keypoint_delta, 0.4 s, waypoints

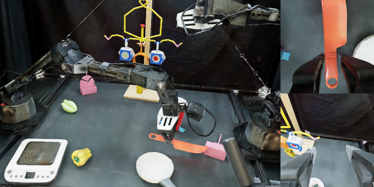R 201 233 935, 2 45 89, 100 -8 2, 53. L 120 551 709, 21 98 5, -28 11 -95, 21. Camera 618, 2 47 88, 100 -4 0

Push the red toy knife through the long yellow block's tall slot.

R500500500505500500496501500 L390453489527466636510452590
